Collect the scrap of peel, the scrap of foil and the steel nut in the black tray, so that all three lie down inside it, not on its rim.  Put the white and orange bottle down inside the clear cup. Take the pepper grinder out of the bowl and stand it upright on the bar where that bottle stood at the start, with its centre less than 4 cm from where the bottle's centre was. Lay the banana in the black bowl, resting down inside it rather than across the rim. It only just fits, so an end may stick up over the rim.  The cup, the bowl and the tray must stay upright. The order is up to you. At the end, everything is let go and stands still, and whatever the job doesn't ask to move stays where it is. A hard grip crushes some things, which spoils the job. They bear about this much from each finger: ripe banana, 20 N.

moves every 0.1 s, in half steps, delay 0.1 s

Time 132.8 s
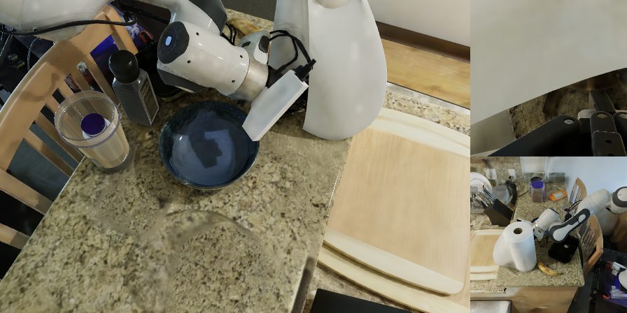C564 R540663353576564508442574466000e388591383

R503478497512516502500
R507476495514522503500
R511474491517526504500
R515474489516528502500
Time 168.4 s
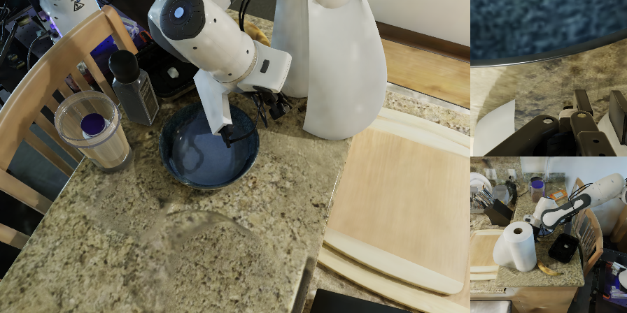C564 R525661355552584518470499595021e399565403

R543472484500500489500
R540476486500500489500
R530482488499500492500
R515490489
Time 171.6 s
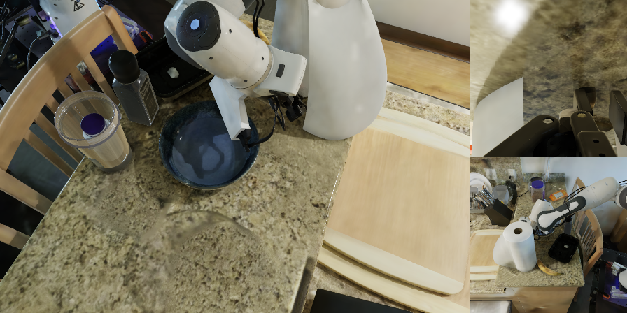C564 R534662355556580520468500595021e403570400

R507506495
R503504497
hold
R496498502
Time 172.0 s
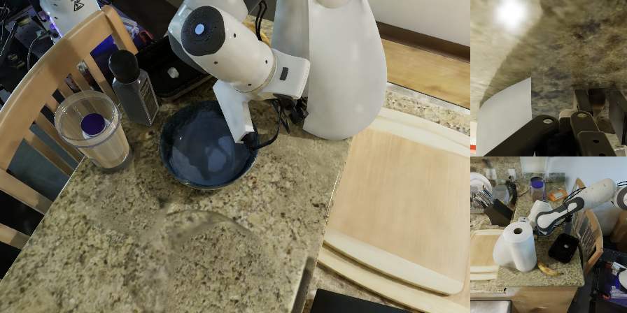C564 R536663354556580520467500594021e404571399

R494498502
R494498502
R496498502
R496498502
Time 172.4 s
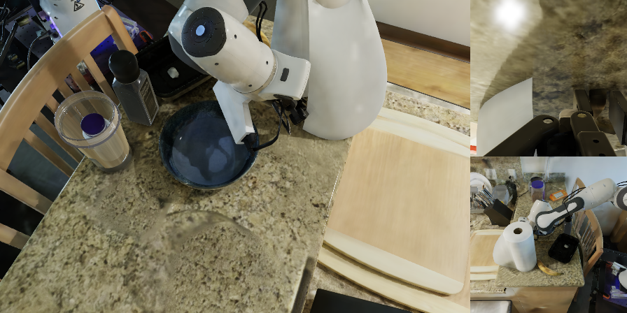C564 R536663354556580520466500594021e404572398

R496498502
R496498502
R496498502
R499498503
R503496503
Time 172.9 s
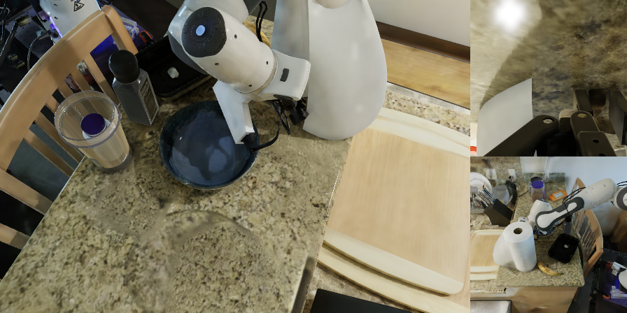C564 R536663354556580520467499594021e404572398

R503496503
R503496503
R503496503497500499478
R503496501497500499478
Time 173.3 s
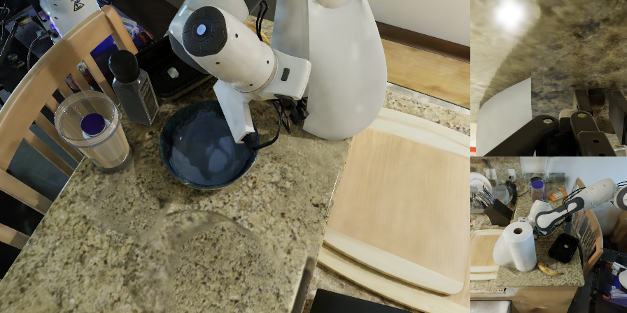C564 R536663354556581520467499594020e404572398

R503498501497500499481
R502498499498500501487
R500500500500500500488
R499500498500500500488
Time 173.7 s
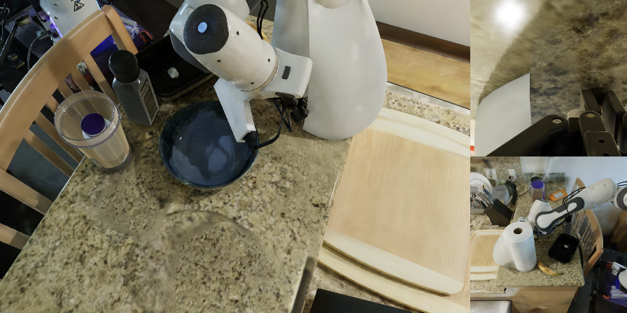C564 R536663354556581520467500594012e404571399

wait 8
R481490491
R462480481
R438466471
R422458468
R434464482
R429462497500500500490
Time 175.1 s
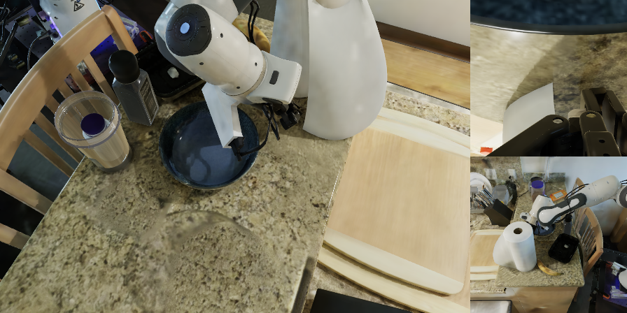C564 R529659348555581518469500595011e400569399

R425462507500506504490
R440470518500504504490
R430458525498514512490
R424450531497526519490
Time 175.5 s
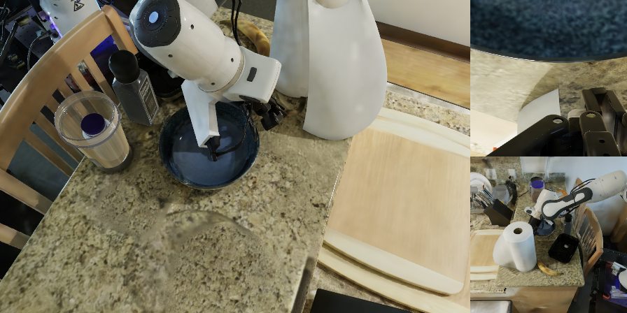C564 R521654344554583515473501596011e395563403

R415438542497536523490
R410430548496540528490
R407428558498542531490
R405432563499544533490
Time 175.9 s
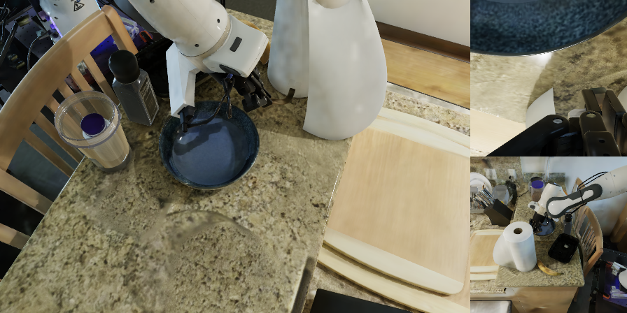C564 R512644347548588506488500599011e393553416

R405438569500544532490
R406446571502546532490
R408458575503542527490
R408468575502538525490
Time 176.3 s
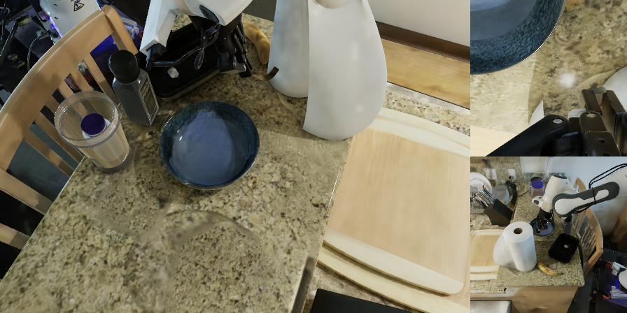C564 R502633355535594497509500600011e394544436

R428486556501526519490
R427500554501516513490
R426510557502508506490
R419524560
